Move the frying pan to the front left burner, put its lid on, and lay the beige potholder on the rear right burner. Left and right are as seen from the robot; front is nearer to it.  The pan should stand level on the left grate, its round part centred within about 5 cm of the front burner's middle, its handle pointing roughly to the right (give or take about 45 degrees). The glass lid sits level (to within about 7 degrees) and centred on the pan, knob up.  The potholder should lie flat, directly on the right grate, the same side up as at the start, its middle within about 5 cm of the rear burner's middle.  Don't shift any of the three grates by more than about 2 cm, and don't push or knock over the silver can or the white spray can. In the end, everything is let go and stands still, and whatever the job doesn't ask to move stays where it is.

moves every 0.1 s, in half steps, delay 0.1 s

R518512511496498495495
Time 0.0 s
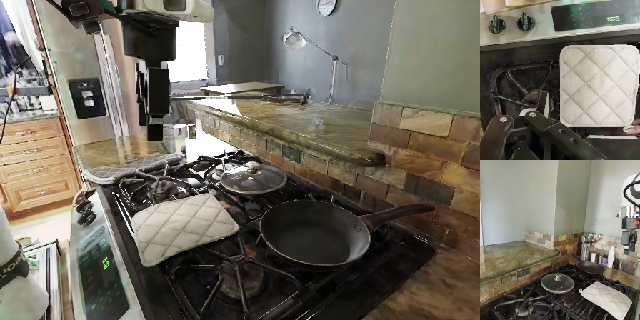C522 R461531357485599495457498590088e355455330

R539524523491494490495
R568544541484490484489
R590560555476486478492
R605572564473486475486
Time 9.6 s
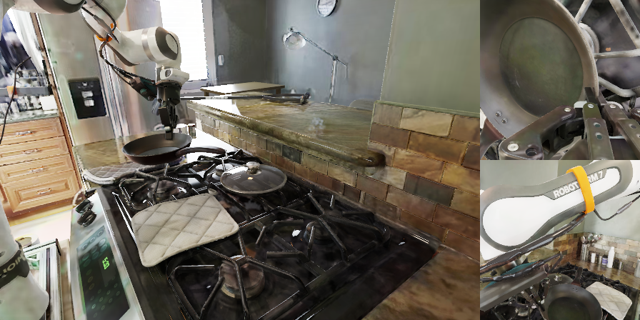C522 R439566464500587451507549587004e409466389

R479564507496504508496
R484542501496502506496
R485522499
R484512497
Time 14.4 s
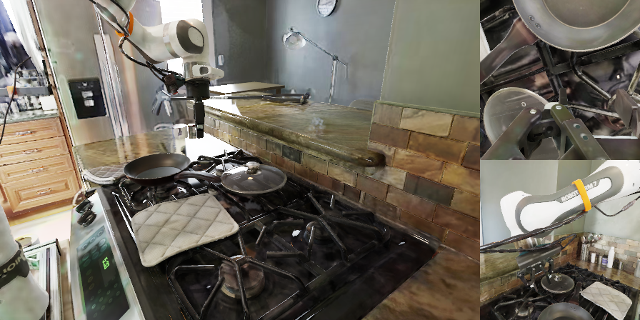C522 R468562457501595469481531593054e411461378

R610478407534458508512
R610478411534458506507
R607480416534460506511
R605482423533460504505
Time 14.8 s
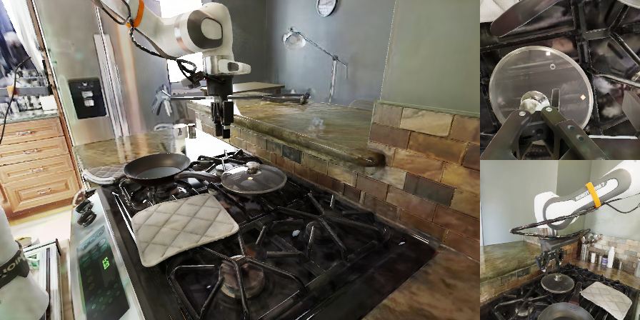C522 R487558442500599484462515592067e409457368

R584486441527466504506
R564490458522474501500
R534494482515482499500
R513496500510488499500
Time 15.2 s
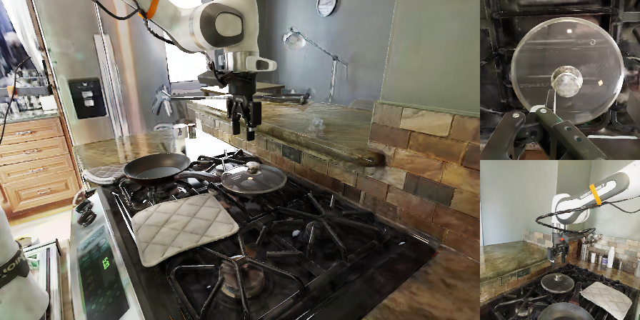C522 R501556432499600496450502587074e410456364

R503498508506492498500
R501498508506494498500
R501498508503494497500
R501498508503494497500
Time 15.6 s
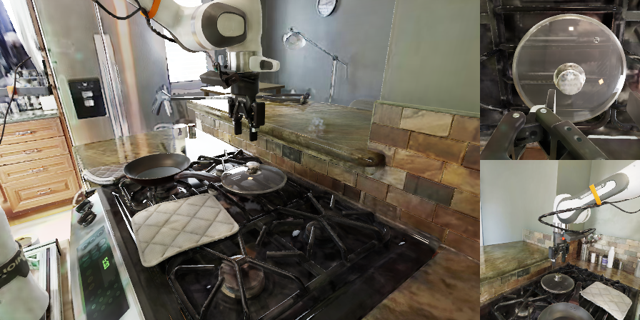C522 R502556431498600498448501585074e410456363

R501498508503494497500
R503498508503494497500
R503498508503494497500
R503498508503494497500
R503498508503496497500
R503498508503496497500
R500498506
R499500504
R499500504
R499500504
R499500504
R499500504
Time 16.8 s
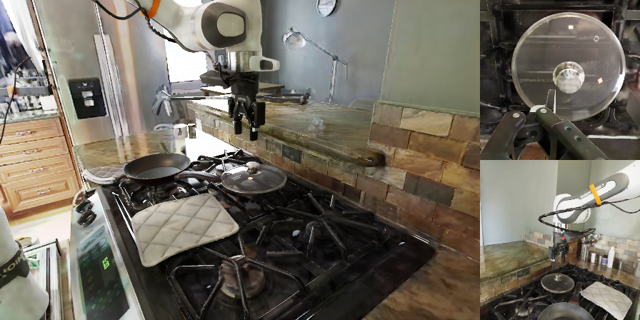C522 R502556432499600498447501585074e410456363

hold
hold
hold
R501498496
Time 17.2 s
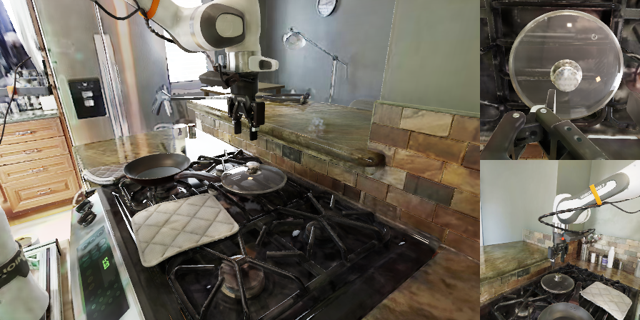C522 R502556432500600499446501584074e410455363

hold
hold
hold
hold
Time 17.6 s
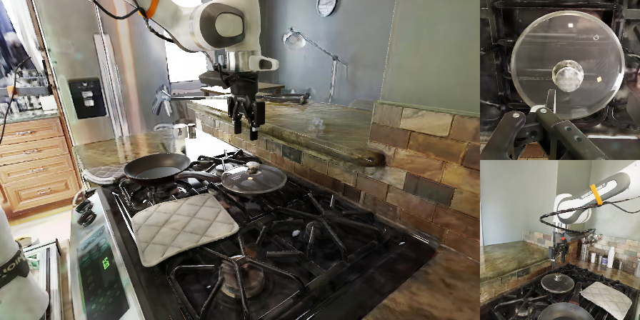C522 R502556432500600499446501584074e409455363

hold
R507524496
R513544489
R520570483
R524582484
R523576488
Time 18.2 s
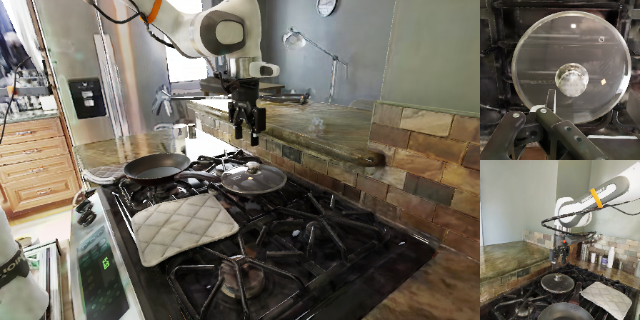C522 R502561430500600500446500584074e410456363

R521568493
R520558496
R516550497
R516536497
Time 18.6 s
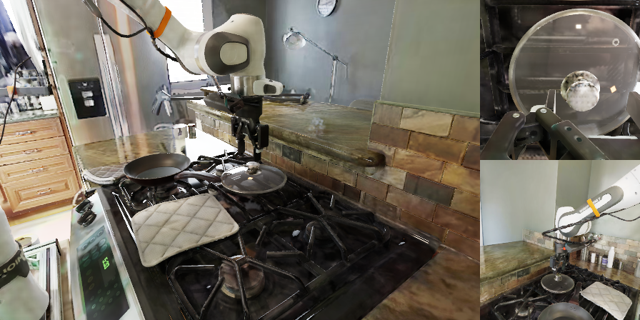C522 R504570429499600501447499585074e414457364

R514532497
R514528497
R514528497
R513530496
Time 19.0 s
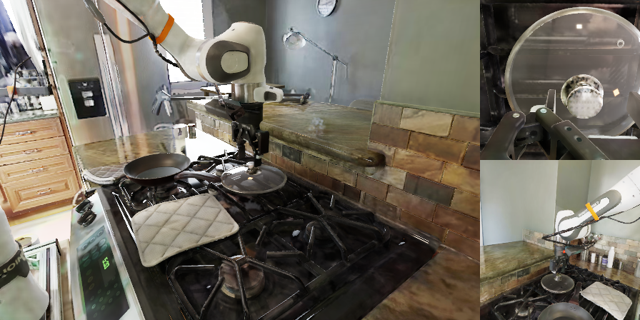C522 R504574429499600501447499585074e416458364

R513528496
R513528496
R514526497
R514522497497498497460
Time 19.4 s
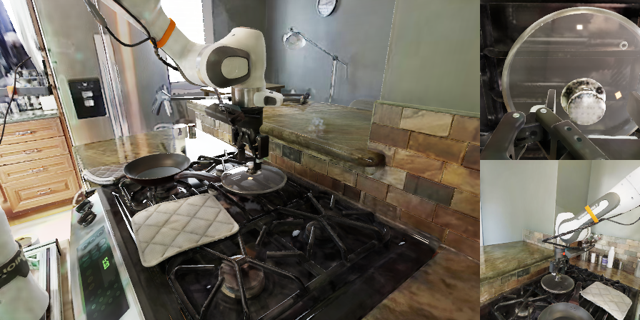C522 R504577429499600501447498585074e417459365

R516518497495498497460
R513514496495498497460
R513512496496498499460
R515510495495498497460
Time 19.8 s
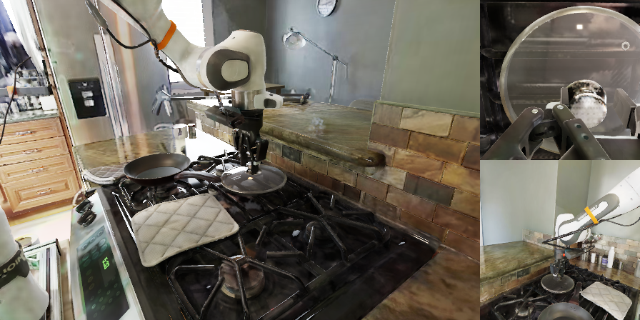C522 R504578429499600502447498585045e417459365

R514510497496498499460
R514510497496498499460
R514510497496498499460
R514510497
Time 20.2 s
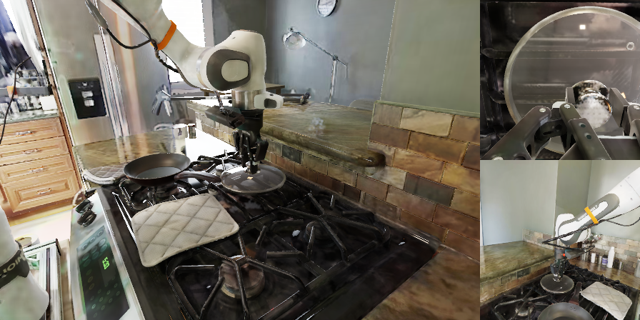C522 R504578429499600502447498585040e417459365

R514510497
R514510497
R512510498
R508510499
R504510501
R500510500
